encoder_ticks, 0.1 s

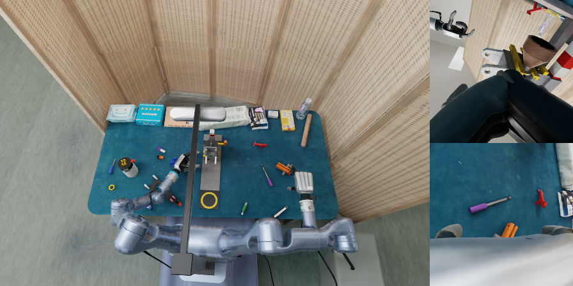R joints 3 -65 2 -94 -88 87 -7, 325 -404 194, 45 40 -80, 87 0 49, 96, tips -13 75 142, -19 157 146, -29 85 92, -45 83 82, -60 78 70. L joints -28 -112 -28 -64 87 37 -68, 436 72 106, 21 -94 29, 93 10 -36, 89, tips 0 73 135, 12 150 145, 19 65 66, 34 65 59, 50 71 53. Camera -83 -48 1322, 46 2 -89, 5 -100 0
2086,1308,2074,980,1052,3033,1972,96,-13,75,142,-19,157,146,-29,85,92,-45,83,82,-60,78,70,1729,776,1730,1325,3036,2466,1277,89,0,73,135,12,150,145,19,65,66,34,65,59,50,71,53

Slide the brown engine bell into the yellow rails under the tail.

2086,1308,2074,980,1052,3033,1972,96,-13,75,142,-19,157,146,-29,85,92,-45,83,82,-60,78,70,1714,769,1760,1345,3048,2469,1152,95,0,73,135,12,150,145,19,65,66,34,65,59,50,71,53
